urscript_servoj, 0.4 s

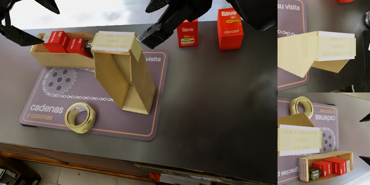R joints -69 -46 34 -111 -33 67 71, 478 -86 360, 11 76 -65, 99 -13 1, 76. L joints -88 48 -63 -85 27 34 -91, 511 151 335, -9 -64 -77, -99 14 0, 94. Camera 151 -203 696, 43 27 -86, 12 -96 -24
servoj([-1.1991, -0.8009, 0.5988, -1.9446, -0.5792, 1.1726, 1.2346]) # right
rq_move(51) # right
servoj([-1.5377, 0.8422, -1.0918, -1.4906, 0.4776, 0.5953, -1.5923]) # left
rq_move(1) # left

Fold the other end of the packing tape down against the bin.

servoj([-1.1895, -0.8626, 0.5784, -1.9451, -0.5889, 1.1440, 1.2698]) # right
rq_move(1) # right
servoj([-1.5763, 0.8562, -1.1441, -1.4843, 0.5147, 0.5787, -1.5694]) # left
rq_move(0) # left
